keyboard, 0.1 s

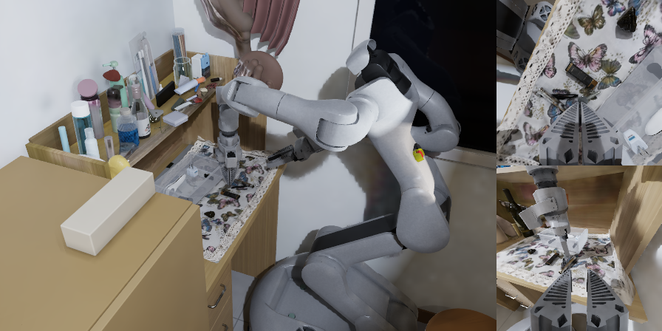R 92 999 1490, -84 53 11, 13 1 99, 38. L -77 1069 1454, -2 99 10, -99 0 -15, 2. Camera 1090, 0 56 83, 100 0 0

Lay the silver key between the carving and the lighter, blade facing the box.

L> r5 x2
